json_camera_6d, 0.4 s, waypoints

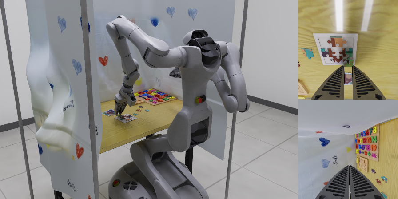R 151 -170 2082, -59 10 80, 21 98 4, 0. L -203 88 2016, -30 72 62, -74 24 -63, 23. Camera 810, 0 -94 -34
{"right": {"position": [0.151, -0.170, 2.082], "rotation": [0.775, -0.195, 0.600, 0.215, 0.976, 0.040], "gripper": 0.000}, "left": {"position": [-0.203, 0.088, 2.016], "rotation": [0.603, 0.652, -0.461, -0.738, 0.236, -0.632], "gripper": 0.023}}

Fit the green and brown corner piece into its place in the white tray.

{"right": {"position": [0.151, -0.170, 2.082], "rotation": [0.775, -0.195, 0.601, 0.214, 0.976, 0.041], "gripper": 0.000}, "left": {"position": [-0.205, 0.093, 2.020], "rotation": [0.608, 0.650, -0.455, -0.732, 0.239, -0.638], "gripper": 0.013}}
